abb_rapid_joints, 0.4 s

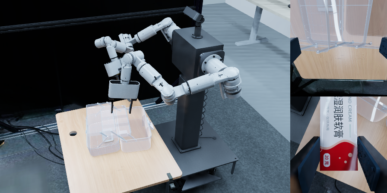R joints -32 73 62 -76 69 118 -73, 421 -193 195, -17 40 -90, 92 40 0, 38. L joints -162 -101 151 -65 -48 108 37, 538 162 260, 18 5 -98, -97 16 -17, 94. Camera 869 1474 1279, -28 -78 -56, -94 34 0
T_ROB_R: MoveAbsJ [-32.3,73.1,62.1,-76.4,68.9,117.6,-73.1], vmax, fine, tool0;
T_ROB_R: g_MoveTo 37.8;
T_ROB_L: MoveAbsJ [-162.4,-100.9,150.8,-64.9,-47.8,107.8,37.3], vmax, fine, tool0;
T_ROB_L: g_MoveTo 94.0;

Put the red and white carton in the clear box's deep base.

T_ROB_R: MoveAbsJ [-32.4,75.3,61.1,-76.8,66.4,117.4,-68.0], vmax, fine, tool0;
T_ROB_R: g_MoveTo 30.9;
